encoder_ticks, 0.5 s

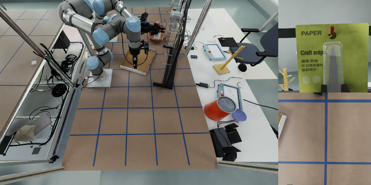R joints 53 -103 99 -87 -89 -37, 402 -504 357, 0 0 -100, 1 -100 0, 88. L joints -137 -133 -65 17 121 -1, 618 -277 480, 96 -27 -1, -27 -96 0, 17. Camera 433 -1113 997, -1 48 -87, 100 -1 -1
2649,882,3177,1060,1038,1623,88,487,540,1306,2244,3425,2041,17

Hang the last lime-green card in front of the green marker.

2649,882,3177,1060,1038,1623,88,497,535,1318,2237,3402,2041,0
